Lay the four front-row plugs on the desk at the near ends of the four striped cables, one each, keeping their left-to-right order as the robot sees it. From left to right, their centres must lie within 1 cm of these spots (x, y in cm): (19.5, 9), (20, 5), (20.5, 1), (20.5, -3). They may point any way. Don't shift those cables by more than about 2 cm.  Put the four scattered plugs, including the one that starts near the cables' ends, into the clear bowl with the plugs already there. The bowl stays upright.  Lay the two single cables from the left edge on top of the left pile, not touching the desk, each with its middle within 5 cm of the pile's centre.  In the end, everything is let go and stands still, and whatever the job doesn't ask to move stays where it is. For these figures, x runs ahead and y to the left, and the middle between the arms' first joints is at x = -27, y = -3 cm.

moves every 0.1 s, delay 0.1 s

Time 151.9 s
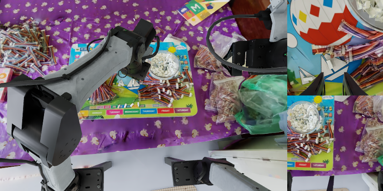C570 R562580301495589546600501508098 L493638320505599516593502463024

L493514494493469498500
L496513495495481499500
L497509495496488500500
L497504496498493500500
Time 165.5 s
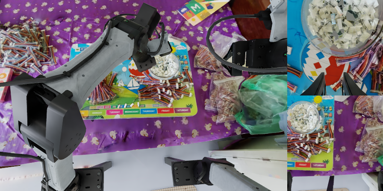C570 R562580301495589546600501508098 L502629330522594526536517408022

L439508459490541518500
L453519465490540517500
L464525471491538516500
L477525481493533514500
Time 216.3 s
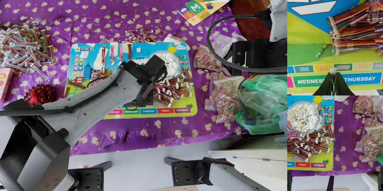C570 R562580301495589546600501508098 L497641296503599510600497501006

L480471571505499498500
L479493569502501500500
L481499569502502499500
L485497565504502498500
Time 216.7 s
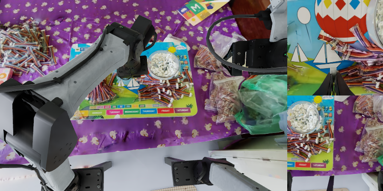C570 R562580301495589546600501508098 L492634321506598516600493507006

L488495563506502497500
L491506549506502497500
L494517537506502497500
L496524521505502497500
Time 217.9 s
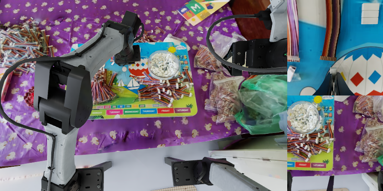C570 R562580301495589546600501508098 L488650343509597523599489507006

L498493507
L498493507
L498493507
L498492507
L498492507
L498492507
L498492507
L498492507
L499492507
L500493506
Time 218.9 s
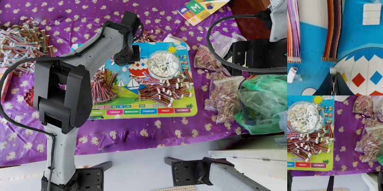C570 R562580301495589546600501508098 L487650343509597523599489507006

L501494504
L501496502
L501496502
L499498503
L498500503
L498500503
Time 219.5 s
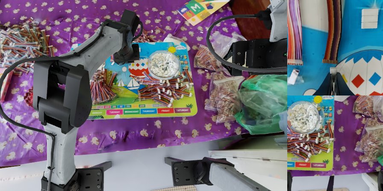C570 R562580301495589546600501508098 L487649344510597524599488506006

L498501503
L499501502501500500514
L499501501500500500508
L500500500
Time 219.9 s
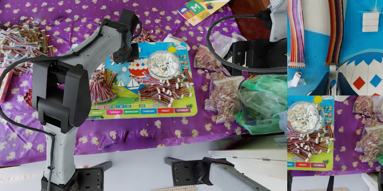C570 R562580301495589546600501508098 L487649345510596525599488506013

hold
L500490501
L500481502
L495461500499495499500
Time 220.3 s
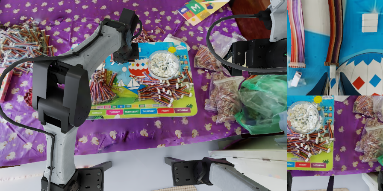C570 R562580301495589546600501508098 L487648345510596525599488506014

L489446497497489499500
L465453480493481499508
L445463465491474499508
L427483448487467498510
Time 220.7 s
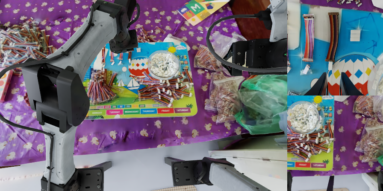C570 R562580301495589546600501508098 L483634347510596527598485515019

L423486446488463498506
L427486451491460497508
L431488454492460497505
L436492455492460497508
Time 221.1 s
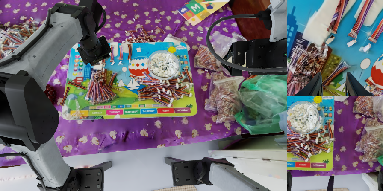C570 R562580301495589546600501508098 L458633331503599515585489551030

L439495456492460497506
L451505462492463497500
L461513466492465497500
L478521476493471497500
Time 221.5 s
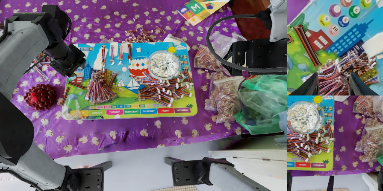C570 R562580301495589546600501508098 L437634320501600507559494581037

L489524484495475498500
L497520493498484499500
L501520496499490499500
L501515496499494500500
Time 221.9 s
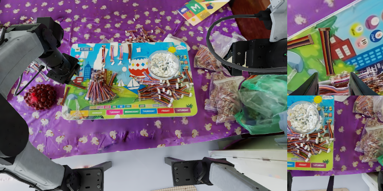C570 R562580301495589546600501508098 L433641316502600503541496591037

L500510495498495500500
L500505495498496500500
L500503494498497500500
L500503493498497500500
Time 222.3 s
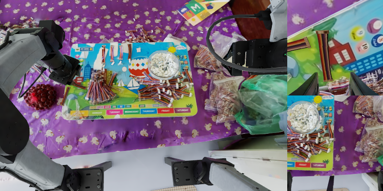C570 R562580301495589546600501508098 L433643317502600504539495592037

L501503493497497500500
L501503492497497500500
L500503491497498500500
L501503491497498500500
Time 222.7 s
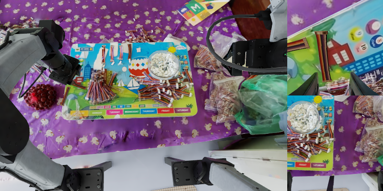C570 R562580301495589546600501508098 L433643317502600505538495592037

L501503491497498500500
L501503491497498500500
L501503491497498500500
L501503491497498500500
L500502493497498500500
L500500495
L500499496
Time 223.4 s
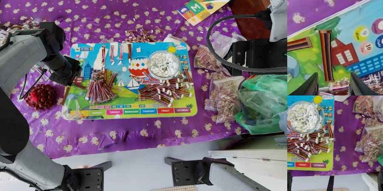C570 R562580301495589546600501508098 L433644316502600503537496593037

L500499496
L500499496
L500499497
L500499497
L500499497
L500499498
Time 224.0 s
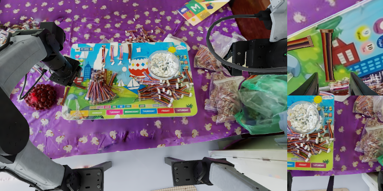C570 R562580301495589546600501508098 L433644315502600503537497593037

L500499498
L500499498
L500499498
L500499498
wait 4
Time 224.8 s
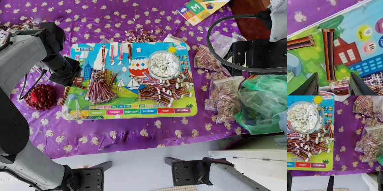C570 R562580301495589546600501508098 L433644315502600502536497593037

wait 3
L498504499
L496508497
L496512497
L496513501
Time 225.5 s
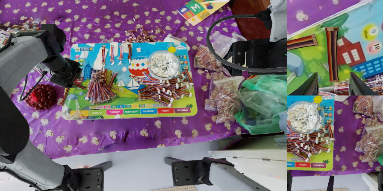C570 R562580301495589546600501508098 L433646313502600500536499593037

L496511505
L497512505
L497513504
L497514503
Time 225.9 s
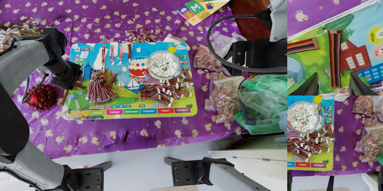C570 R562580301495589546600501508098 L433648313502600501536498593037

L498513503
L498514502
L498514501500500500495
L498513502500501500495
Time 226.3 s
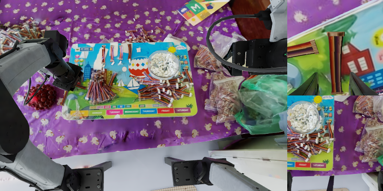C570 R562580301495589546600501508098 L433651313502600502536498593036

L498511502500501500494
L498509502501500500494
L498509502501500500494
L499509502501500500494
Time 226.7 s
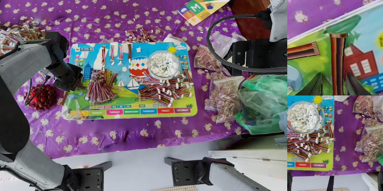C570 R562580301495589546600501508098 L433652312502600501536499593027

L499509502501501500494
L499508503501501500494
L500509504502501499494
L500509504502500499494
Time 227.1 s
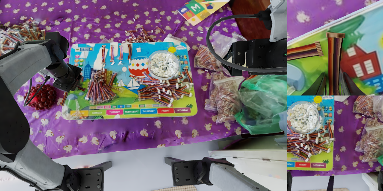C570 R562580301495589546600501508098 L433652312501600500536500593019

L500508504501500499494
L500508504501501499494
L500509504501501499495
L500508505502501499495
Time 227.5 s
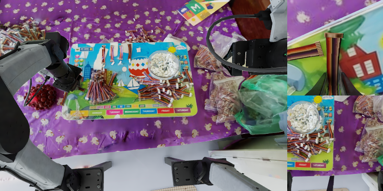C570 R562580301495589546600501508098 L433652312501600500536500593015

L500508505501500499507
L500505504
L500501505
L500493505502506499500
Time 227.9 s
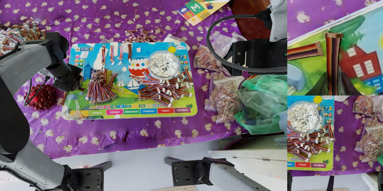C570 R562580301495589546600501508098 L433652312501600500536500593015

L500485506502511499500
L500472505503522499500
L501461506503531500500
L509453504504541500500
L516448503504548500500
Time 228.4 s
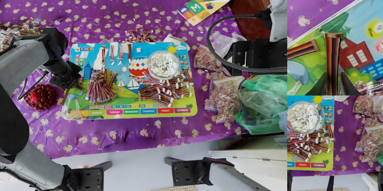C570 R562580301495589546600501508098 L432646313501600500553499585015

L527456500503555500500
L537465499502560500500
L541478497502563500500
L540485498502564500500
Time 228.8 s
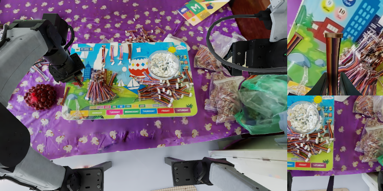C570 R562580301495589546600501508098 L440635313501600501587498549015

L536489501504564500500
L534490504505564500500
L531492506506561499500
L529494507506559499500
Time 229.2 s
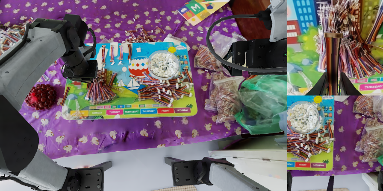C570 R562580301495589546600501508098 L451634311501600499599499490015

L524498509506554498500
L521502510505550498500
L516506510505540498500
L513510510504532498500
